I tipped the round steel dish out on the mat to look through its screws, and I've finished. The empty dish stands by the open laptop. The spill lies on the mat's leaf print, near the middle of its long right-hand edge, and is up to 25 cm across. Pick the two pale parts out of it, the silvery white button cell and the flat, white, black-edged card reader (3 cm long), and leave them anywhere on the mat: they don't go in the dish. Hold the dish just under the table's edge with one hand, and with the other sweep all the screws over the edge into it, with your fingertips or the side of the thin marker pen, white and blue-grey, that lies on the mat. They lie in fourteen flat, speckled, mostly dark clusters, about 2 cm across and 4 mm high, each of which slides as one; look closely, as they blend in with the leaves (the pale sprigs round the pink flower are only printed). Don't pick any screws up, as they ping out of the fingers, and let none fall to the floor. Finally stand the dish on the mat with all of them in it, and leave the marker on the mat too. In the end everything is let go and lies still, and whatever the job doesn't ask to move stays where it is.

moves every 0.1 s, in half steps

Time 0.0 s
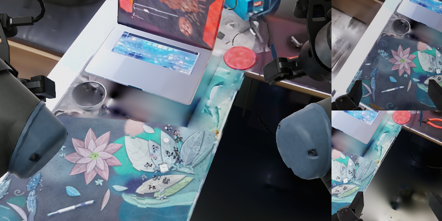C552 R561647384492589546599502514087 L436640367493586550599501512087

L506510502498500500460
L514520507496500500460
L531548513492498500460
L543570520490496498464
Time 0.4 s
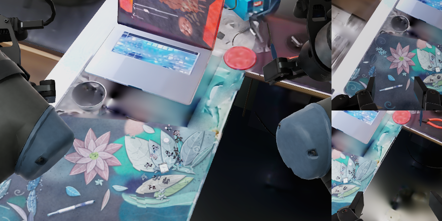C552 R561647384492589546599502514087 L439645368493588547599501512050

L561596527486496497479
L569608531484496497489
L577616533482496497500
L577618533482496497500
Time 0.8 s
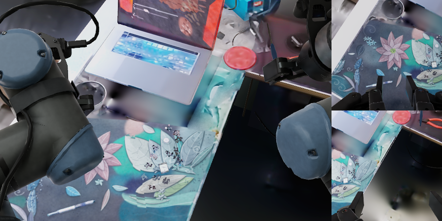C552 R561647384492589546599502514087 L452665374493592538599501515034

L577618533484496497500
L577618533484496497500
L577616531482494497500
L577618531482494497500
